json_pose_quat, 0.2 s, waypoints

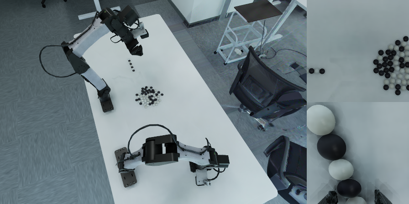R 355 -371 14, -1 1 -100, -96 30 1, 32. L 274 282 316, 46 2 -89, 1 -100 -2, 94. Camera 88 -423 994, 18 46 -87, 93 -37 0
{"right": {"position": [0.355, -0.371, 0.014], "rotation": [0.001, 0.594, -0.805, -0.004], "gripper": 0.032}, "left": {"position": [0.274, 0.282, 0.316], "rotation": [0.010, -0.972, -0.002, -0.235], "gripper": 0.094}}

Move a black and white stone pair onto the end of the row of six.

{"right": {"position": [0.366, -0.374, 0.049], "rotation": [-0.024, 0.593, -0.804, 0.036], "gripper": 0.031}}
